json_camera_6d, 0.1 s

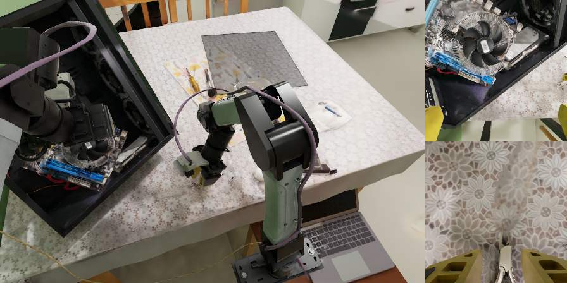R -41 109 798, -39 77 50, -59 -63 51, 31. L -262 -11 526, -12 17 98, 95 -25 16, 94. Camera 719, -1 -62 -78
{"right": {"position": [-0.041, 0.109, 0.798], "rotation": [-0.706, 0.101, -0.701, -0.592, -0.628, 0.506], "gripper": 0.031}, "left": {"position": [-0.262, -0.011, 0.526], "rotation": [-0.274, -0.953, 0.130, 0.954, -0.252, 0.163], "gripper": 0.094}}

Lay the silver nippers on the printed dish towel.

{"right": {"position": [-0.045, 0.114, 0.808], "rotation": [-0.712, 0.092, -0.696, -0.584, -0.628, 0.515], "gripper": 0.031}, "left": {"position": [-0.262, -0.011, 0.526], "rotation": [-0.274, -0.953, 0.130, 0.954, -0.252, 0.164], "gripper": 0.094}}
